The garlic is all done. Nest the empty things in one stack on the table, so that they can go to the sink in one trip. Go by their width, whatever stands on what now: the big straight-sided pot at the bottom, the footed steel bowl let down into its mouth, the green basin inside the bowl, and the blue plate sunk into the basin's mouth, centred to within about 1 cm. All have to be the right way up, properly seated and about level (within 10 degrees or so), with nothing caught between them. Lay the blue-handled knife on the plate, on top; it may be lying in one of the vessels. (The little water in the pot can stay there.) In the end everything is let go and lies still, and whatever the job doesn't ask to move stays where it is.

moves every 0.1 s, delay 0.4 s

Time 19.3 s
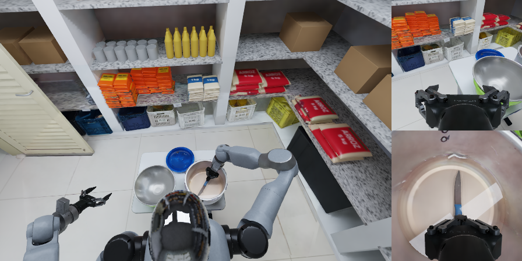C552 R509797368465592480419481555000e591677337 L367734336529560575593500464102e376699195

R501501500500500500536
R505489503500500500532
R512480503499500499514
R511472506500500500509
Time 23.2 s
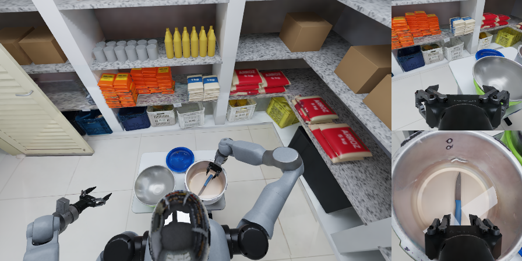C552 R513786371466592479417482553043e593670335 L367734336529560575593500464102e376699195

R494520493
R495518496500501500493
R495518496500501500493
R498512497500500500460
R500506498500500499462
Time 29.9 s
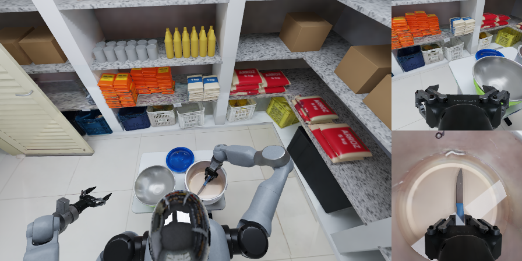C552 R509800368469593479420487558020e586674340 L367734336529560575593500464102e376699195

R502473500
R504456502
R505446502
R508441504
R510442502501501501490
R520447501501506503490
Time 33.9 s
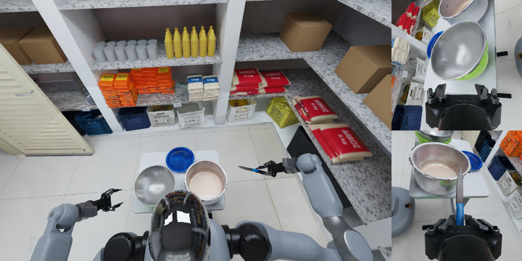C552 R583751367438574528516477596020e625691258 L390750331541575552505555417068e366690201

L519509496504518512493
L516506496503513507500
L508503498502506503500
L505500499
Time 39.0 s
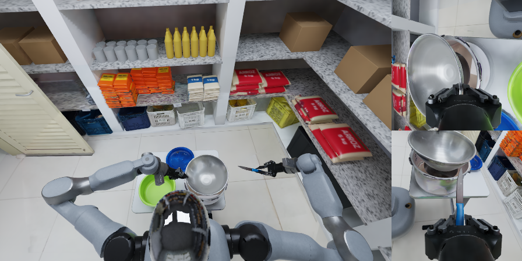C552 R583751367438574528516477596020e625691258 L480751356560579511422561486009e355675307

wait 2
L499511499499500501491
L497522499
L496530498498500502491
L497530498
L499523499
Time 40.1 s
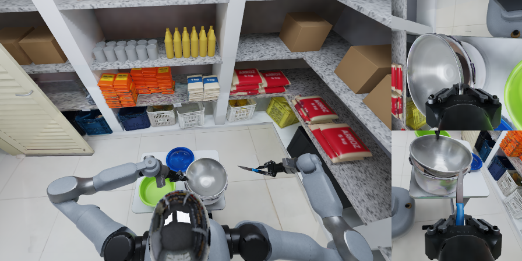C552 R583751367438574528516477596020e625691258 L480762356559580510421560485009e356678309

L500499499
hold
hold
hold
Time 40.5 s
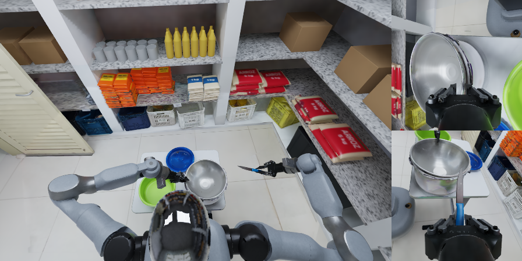C552 R583751367438574528516477596020e625691258 L480764356559580510421560485021e357676310

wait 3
L493490498
L486481497
L474478497500498500500
L465479494500496501500
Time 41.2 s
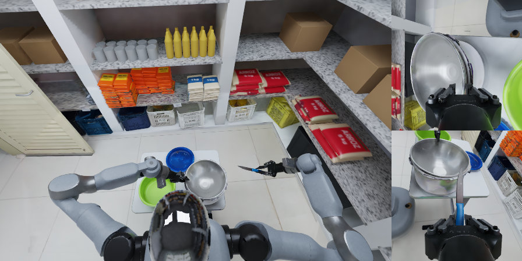C552 R583751367438574528516477596020e625691258 L480764356559580510421560485023e356676309

L454495489499492504506
L448508484499489505506
L445515481498488506509
L446514481497489505506
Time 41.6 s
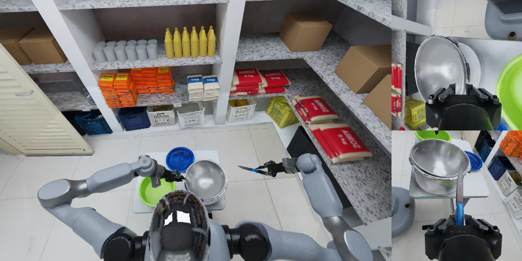C552 R583751367438574528516477596019e625691258 L472756354558580510421559483023e352675300

L446514483497489505509
L445514483498488506506
L446513482498488505509
L447514482497488505506
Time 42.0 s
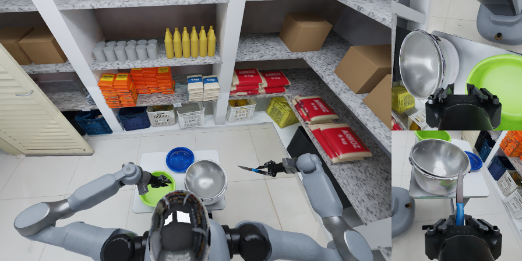C552 R583751367438574528516477596019e625691258 L451759348550585517421553470031e344678277

L446515483497488505509
L446514483498489505506
L455511486498490505506
L465509489498492504500
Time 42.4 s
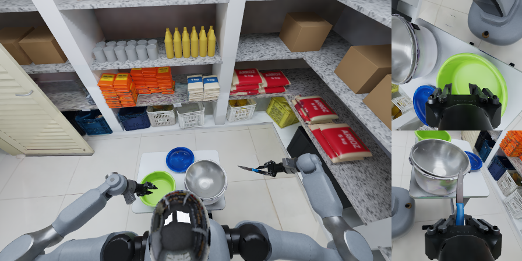C552 R583751367438574528516477596019e625691258 L428764341540589522424546454042e343684252

L481505495499496502500
L492503498
L497502499
L497502499
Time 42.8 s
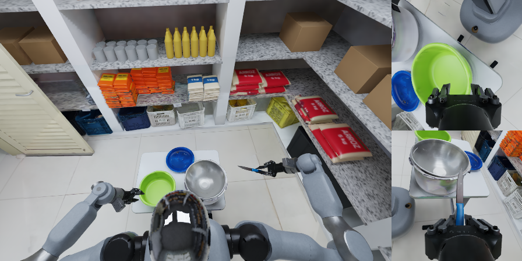C552 R583751367438574528516477596019e625691258 L409769334531592525429540442050e346688234

L497502499
L498501499
hold
hold
hold
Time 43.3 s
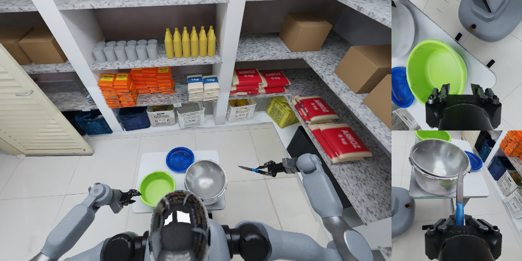C552 R583751367438574528516477596019e625691258 L406769333529592525430539440051e347688231

L502510501
L504519503
L507524502
L508524503
L508522503499500500491
L507521503499500500491
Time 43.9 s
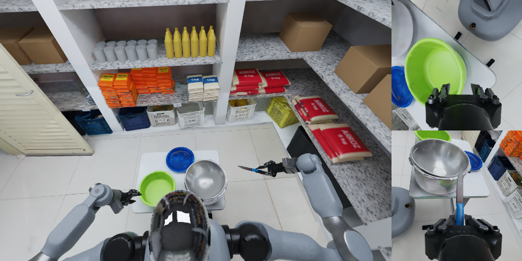C552 R583751367438574528516477596019e625691258 L406772334529592526430539440051e347688233

L504513502500500500460
L501506500500500500460
L501502500500500499468
L501501500500500499488
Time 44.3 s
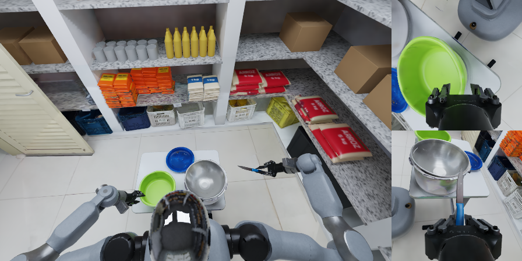C552 R583751367438574528516477596019e625691258 L409781336529592525430538440046e345686239

L500501499499500500487
L500501499499500500487
hold
hold
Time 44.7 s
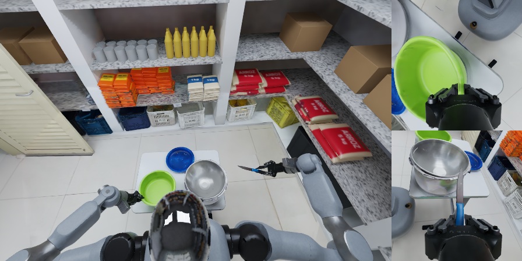C552 R583751367438574528516477596019e625691258 L409783337529592526430539441013e344685242

hold
L501488500
L503475500
L515458505503503498490
L524449507505505496490
L527445508505505495490
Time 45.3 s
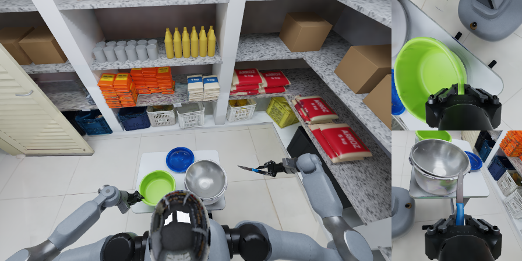C552 R583751367438574528516477596019e625691258 L409783336529592524430538440013e344685242

L527446508505504496490
L530448510505505497490
L534450509504507496490
L541458511504508497490
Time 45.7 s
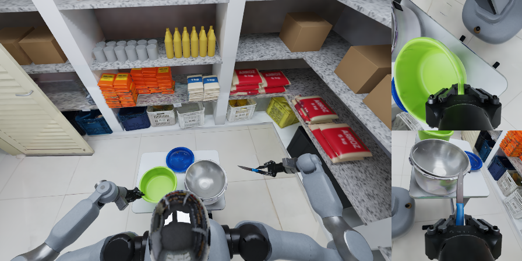C552 R583751367438574528516477596019e625691258 L415767337533591525430542442013e345687240

L545466513504508498490
L552477511502511498490
L554485513502512499490
L554493514501511499490
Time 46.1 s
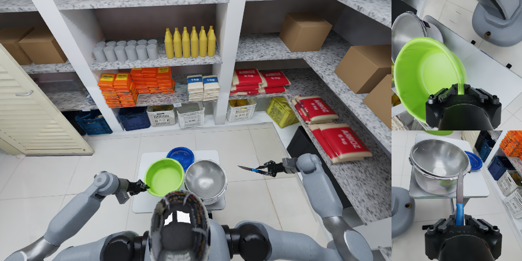C552 R583751367438574528516477596019e625691258 L427747341540588526428548450013e343686248

L555497514501511499490
L555499513500511500490
L555499513500511500490
L550506514500510503490
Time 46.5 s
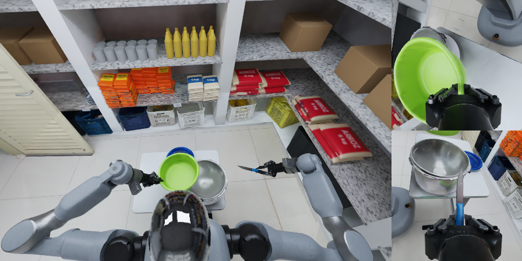C552 R583751367438574528516477596019e625691258 L448739346546586522422550462013e343677273

L545514514499510506490
L532521510499508508490
L518525508499505510490
L508515504499502506490
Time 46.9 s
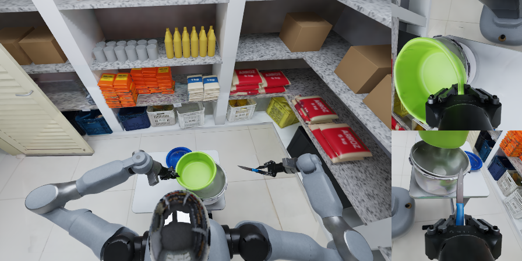C552 R583751367438574528516477596019e625691258 L471740352547587514417549475013e353668301

L504503502
hold
hold
hold
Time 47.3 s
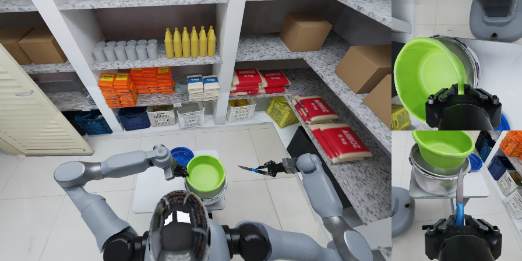C552 R583751367438574528516477596019e625691258 L482748356538592507409539483013e367664320

L501507497
L501515494501500499490
L500520492
L501520493
L501515497
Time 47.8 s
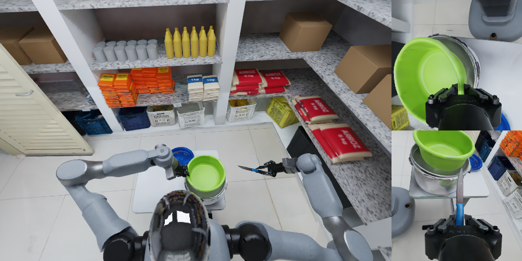C552 R583751367438574528516477596019e625691258 L482749356537592508409538483013e369664322

L501511497
L502504498500501500514
L501501498500501500509
L500500499500500500506
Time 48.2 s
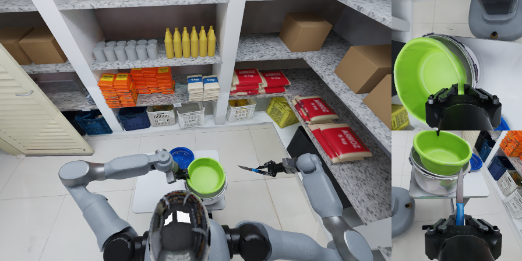C552 R583751367438574528516477596019e625691258 L482757355538592508409539483013e368667322

hold
hold
hold
L500500499500500500512
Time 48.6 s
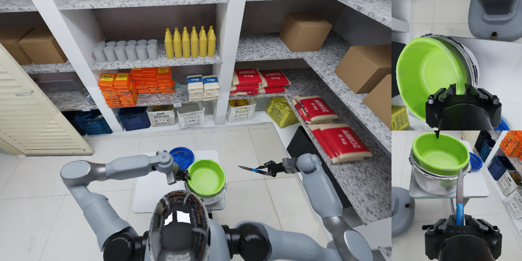C552 R583751367438574528516477596019e625691258 L482759355538592508409539484021e369668323

L499499499500500500512
L499499499500500500508
hold
hold
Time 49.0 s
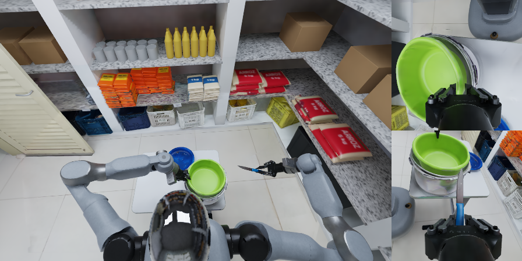C552 R583751367438574528516477596019e625691258 L482759355538592508409539484023e369668323

hold
L495487499
L490474499
L485474506503497497500
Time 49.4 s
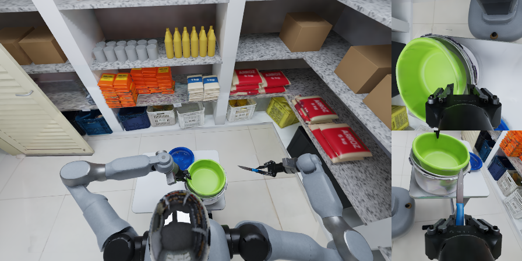C552 R583751367438574528516477596019e625691258 L482758354538592508409539483032e368668322

L480481509504493495500
L475509518506484491500
L475533528509478487500
L471549523506476486500
L472547524507476486500
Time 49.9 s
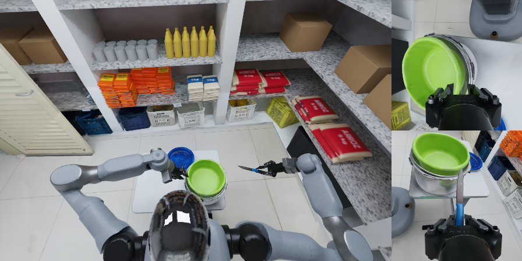C552 R583751367438574528516477596019e625691258 L477750355540591511411541481032e362667315

L471547526508476486500
L471548526507475486500
L469547528507476487496e502516504
L470546528508477488500e508517514
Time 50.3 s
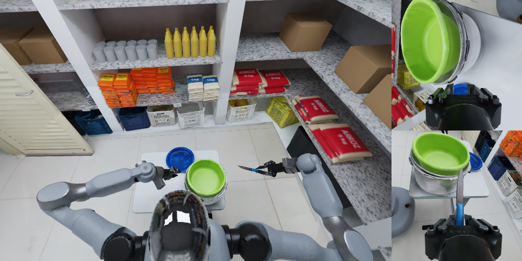C552 R583751367438574528516477596019e625691258 L465762369548579538430561462032e351677300

L475538521505482491500
L481530514503488494500
L490513511503494497500
L496507503
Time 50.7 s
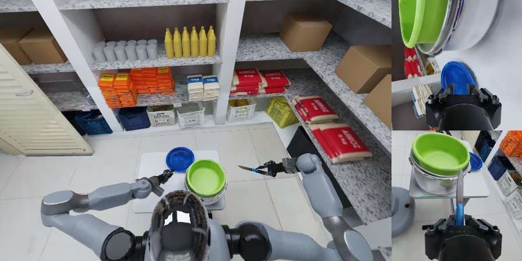C552 R583751367438574528516477596019e625691258 L454778381545561565461579452031e349686296

L498501501
hold
hold
L501510504
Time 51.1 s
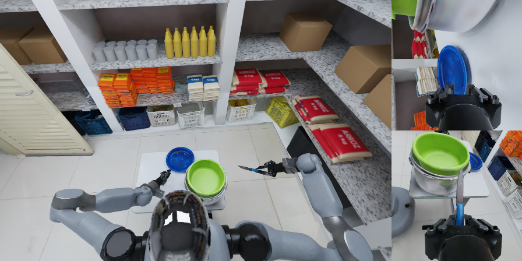C552 R583751367438574528516477596019e625691258 L448788386539555574475584452029e352691301

L503519509500499501500
L505520511e517501526
L505516513
L505511515500500501494
L506510514500500500494
L504505509500500500473e514492519
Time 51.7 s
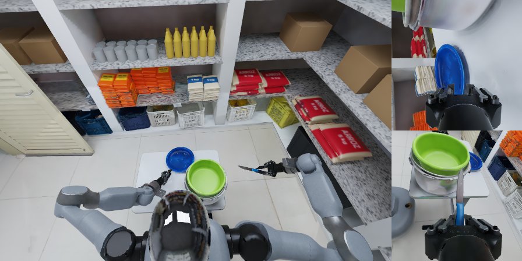C552 R583751367438574528516477596019e625691258 L449792388538555574475584451029e355692306

L501502504500500500476e513487517
L501499502501501500487
L500501500500500500492
L500500500500500500492
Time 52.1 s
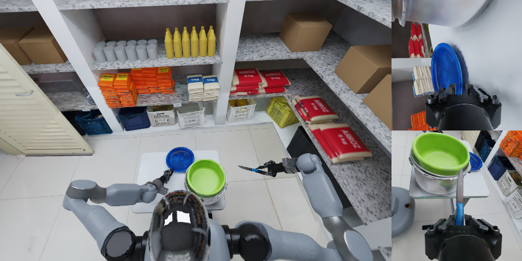C552 R583751367438574528516477596019e625691258 L451797393538555574475583451019e360693313

L500500500500500500492
L500494500504500498492
L500487500508500495492
L500478499513500492492
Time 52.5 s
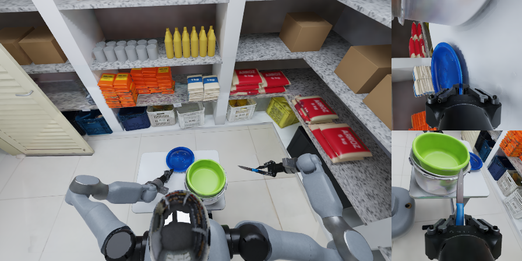C552 R583751367438574528516477596019e625691258 L451797394538555575475584451009e362691317

L502470499516501490492e500502500
L501460497509503494494e497477500
L501450497503506499495
L503436499502506499495
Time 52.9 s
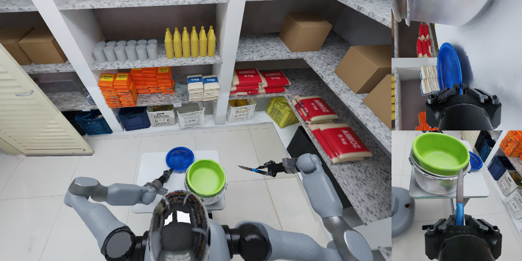C552 R583751367438574528516477596019e625691258 L451793394540546579478589460007e361691315

L504440494501506499495
L508440491501507498495e482464468
L509442489500509499495e482469464
L519450478501513499495
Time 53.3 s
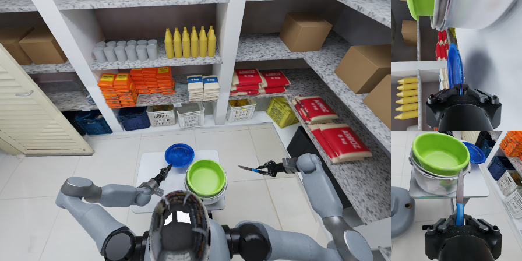C552 R583751367438574528516477596019e625691258 L451776394546534582482594471006e357683310

L526457469501515499495
L533474459500518499495
L537481458501519499495
L536490455499518499495
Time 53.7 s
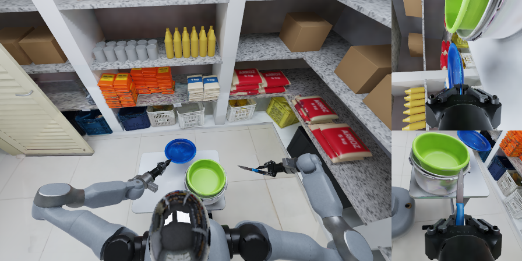C552 R583751367438574528516477596019e625691258 L453753390556534575479594473006e350670297

L537488455500519499495e501498500
L537492456500519500495
L537493458500519500495
L528503469498516502495
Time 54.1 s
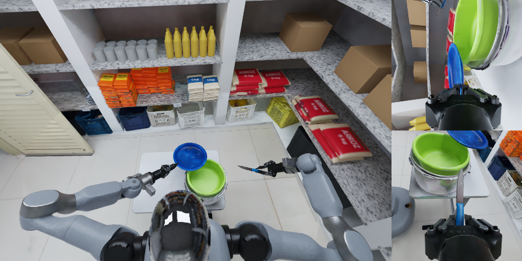C552 R583751367438574528516477596019e625691258 L467743374574534558473594480006e348666290

L518512481497512504495
L507509495499506503495
L502502500
hold
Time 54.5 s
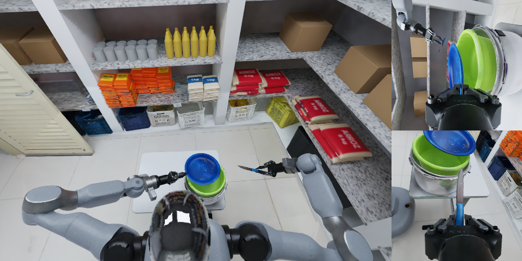C552 R583751367438574528516477596019e625691258 L482742357587535536468594486006e350663293

L501498500
L501498500
L501498500
L501498500
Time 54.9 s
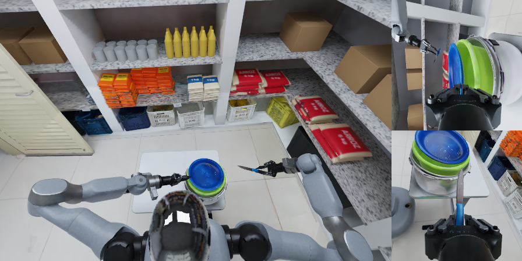C552 R583751367438574528516477596019e625691258 L485745354588539528463592487006e353661299

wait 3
L500503500502500497495
L500506499503500495495
L498514500502499496495
L498516501502499496495
L498516500
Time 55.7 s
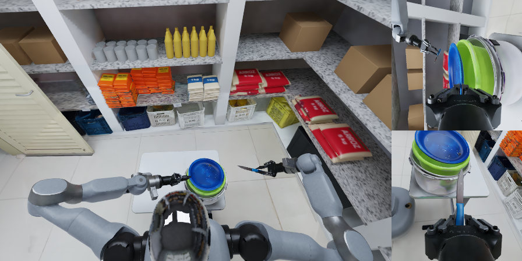C552 R583751367438574528516477596019e625691258 L486744354589537528465593489006e353662299

L498513501
L499505501500500501514
L499501501500500501505
L499498500500500500508
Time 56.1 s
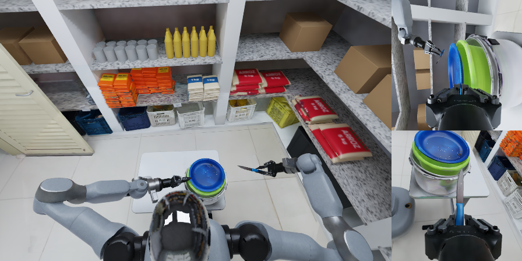C552 R583751367438574528516477596019e625691258 L486748353591530529471595492006e354666302

L499497499
L499498499
hold
hold
